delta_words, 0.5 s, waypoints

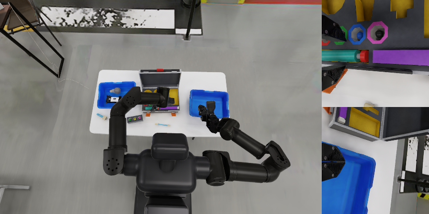R 286 1125 373, -11 71 70, 99 0 15, 0. L -78 1253 414, -28 96 0, 1 0 -100, 46. Camera 1330, 0 95 32, 100 0 0

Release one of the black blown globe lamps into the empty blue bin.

R right 0 tipaway 0 L down 2 near 3 tipnear 1 ccw 1 close 36
